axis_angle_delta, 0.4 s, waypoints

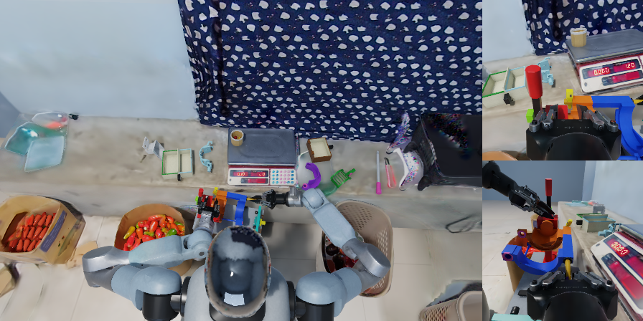R 478 -38 50, 12 92 -36, 99 -11 4, 11. L 448 144 113, 85 -2 -52, -11 -98 -14, 37. Camera -88 -12 1334, 52 2 -85, 4 -100 0

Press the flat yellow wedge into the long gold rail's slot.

right rotation: -0.70 0.28 -0.66 0.1; gripper: 0.0
left position: -4.4 2.6 3.0; rotation: -0.23 0.28 -0.93 5.0; gripper: 4.1
